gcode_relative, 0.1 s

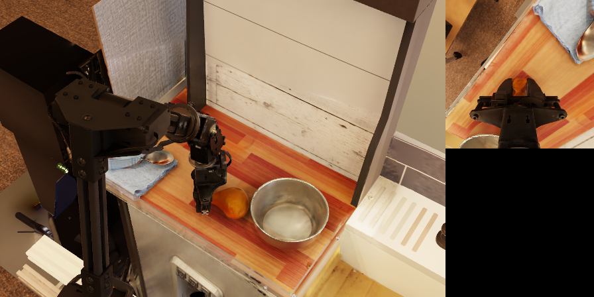R 263 51 18, -2 0 -100, 76 65 -2, 22. Camera -174 -297 775, 54 38 -75, 58 -82 0

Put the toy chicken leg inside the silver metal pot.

G91 G1 X-3.0 Y2.6 Z9.6 A0.0 B0.0 C0.0 S0.0
